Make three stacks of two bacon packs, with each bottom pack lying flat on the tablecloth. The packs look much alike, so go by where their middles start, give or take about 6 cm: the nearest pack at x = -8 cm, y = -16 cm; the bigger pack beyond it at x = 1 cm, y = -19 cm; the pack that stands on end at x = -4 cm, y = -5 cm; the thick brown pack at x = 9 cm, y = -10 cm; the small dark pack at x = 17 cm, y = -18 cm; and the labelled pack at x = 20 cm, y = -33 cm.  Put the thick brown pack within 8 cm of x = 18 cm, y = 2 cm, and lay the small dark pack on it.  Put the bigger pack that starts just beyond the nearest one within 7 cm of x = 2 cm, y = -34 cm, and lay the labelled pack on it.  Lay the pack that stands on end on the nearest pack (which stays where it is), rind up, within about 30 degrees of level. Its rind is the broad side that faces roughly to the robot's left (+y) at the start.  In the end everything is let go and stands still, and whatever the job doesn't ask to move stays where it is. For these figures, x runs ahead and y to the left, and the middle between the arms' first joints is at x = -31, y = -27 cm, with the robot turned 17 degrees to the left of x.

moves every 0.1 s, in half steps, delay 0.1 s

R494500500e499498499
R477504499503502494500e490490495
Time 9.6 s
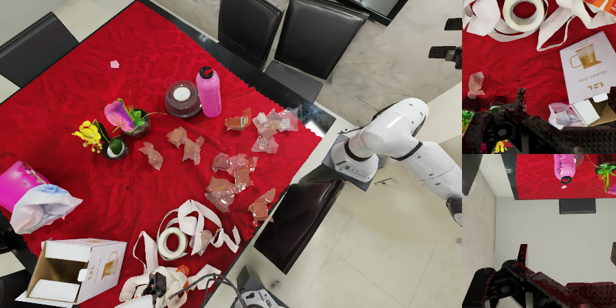C572 R603586339433552552438499421088e688658264 L441661210464589527441500419088e568616130

R452508501506502489500e478480488
R425512504506504483500e462466483
R403520508506504480500e448458477
R385532509509504475500e438452478
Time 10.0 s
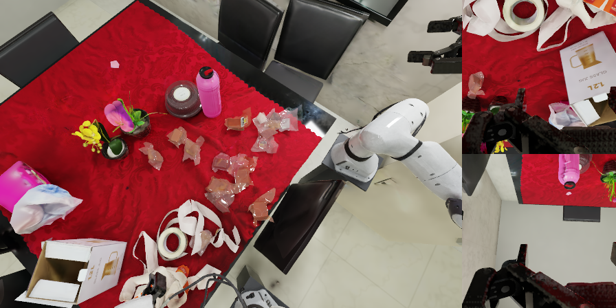C572 R592589340439556555438508422088e683654263 L441661210464589527441500419088e568616130

R369546512508502471500e431450479
R356566519508500468500e424444483
R349586526505498465500e417442487
R346610529504496463500e411446493
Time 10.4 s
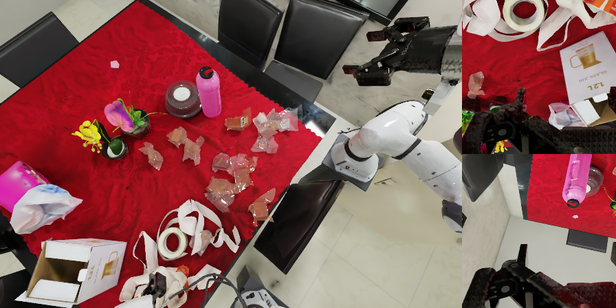C572 R565601343453565559441527424088e669643259 L441661210464589527441500419088e568616130

R349632529500492462500e407446497
R355652526497490462500e404446505
R366672521493488460500e405448512
R382688511490486463500e409452519
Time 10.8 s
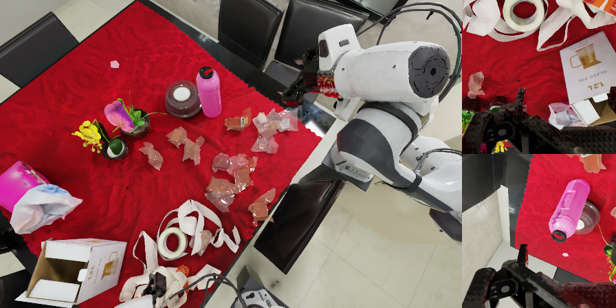C572 R535631348471577557456542420088e651632259 L441661210464589527441500419088e568616130

R398698499484482465500e414454525
R417702484481480468500e420456531
R435698468478480471500e425460534
R451690450477480475500e431462537
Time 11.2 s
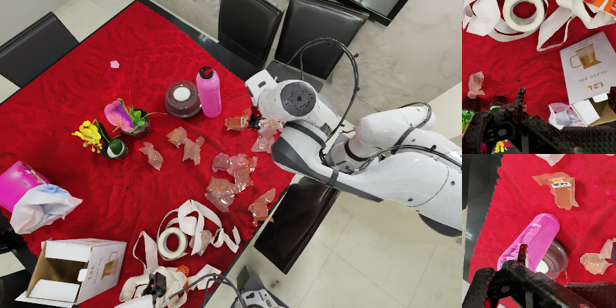C572 R517673346486589544478541411088e635623264 L441661210464589527441500419088e568616130

R466678434472480479500e439466540
R477660420472480482500e448466541
R486636409472482485500e453470541
R492614403473484489500e462472538
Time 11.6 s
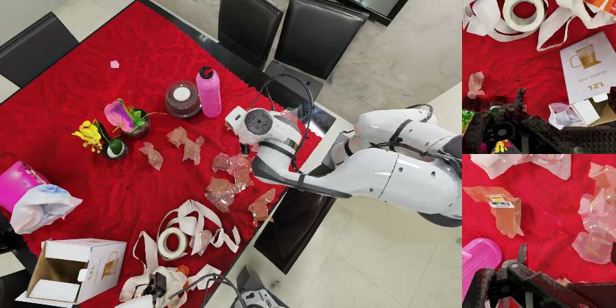C572 R512709332496597525497525403088e624617272 L441661210464589527441500419088e568616130

R498592404475484493500e470474536
R503574410476486495500e478478535
R504554419480488496500e482480531
R504538434485490498500e485484525
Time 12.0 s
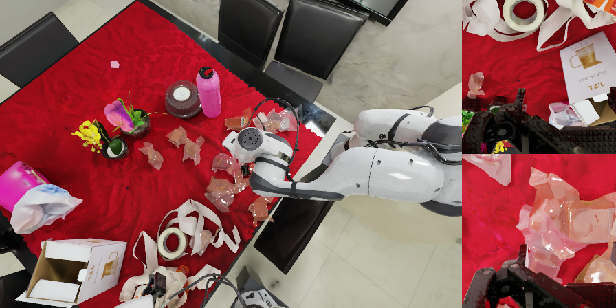C572 R513727312500600509509508401088e618612278 L441661210464589527441500419088e568616130

R502524449489494500500e489488518
R500514470492498500500e494494511
R498504489e496496507
R497498497
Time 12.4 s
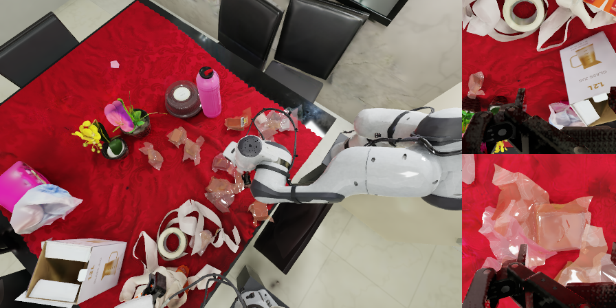C572 R513732304501600502512502401088e616610281 L441661210464589527441500419088e568616130

hold
hold
hold
R499528499
R499556499
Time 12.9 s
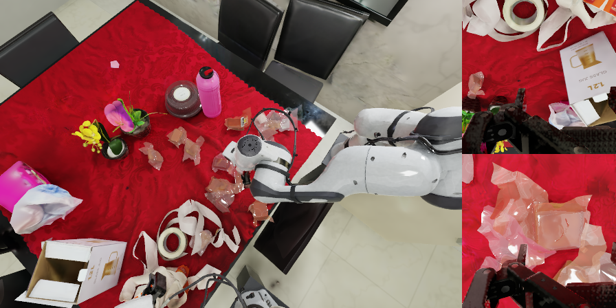C572 R513732303501600501513501401088e615611281 L441661210464589527441500419088e568616130

R497574503
R494564503
R493546496
R494536497
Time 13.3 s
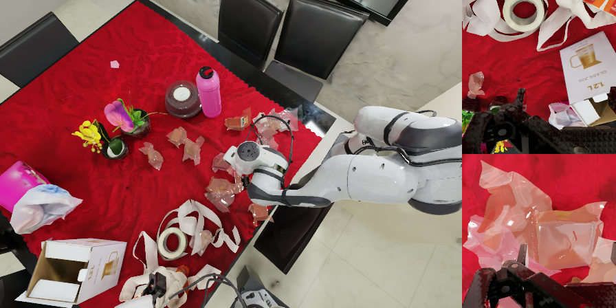C572 R513744304501600501513501401088e610615279 L441661210464589527441500419088e568616130

R497528500
R497524500
R497520500
R496520501
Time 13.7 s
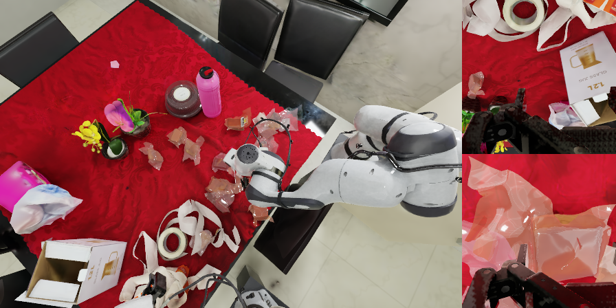C572 R513750303501600501513501401088e608618277 L441661210464589527441500419088e568616130

R496518501
R496516498
R496516498
R497510500
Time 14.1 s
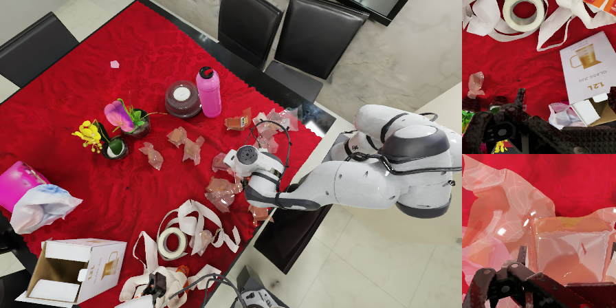C572 R513753303501600501513501401088e606620277 L441661210464589527441500419088e568616130

R497508500500500500460
R497506500499500501460
R499504499499500501460
R499502501500500500460
